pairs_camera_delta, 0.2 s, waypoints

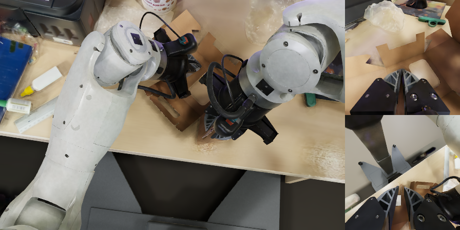R 75 23 685, -35 44 82, -73 -68 6, 12. L 49 -106 847, 59 -2 81, 35 91 -23, 0. Camera 811, 0 -24 -97

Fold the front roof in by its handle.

R: position x=+4 y=-5 z=-10 grip=+8 | L: position x=-1 y=+3 z=+3 rotation rx=-0.6 ry=-0.5 rz=+0.0
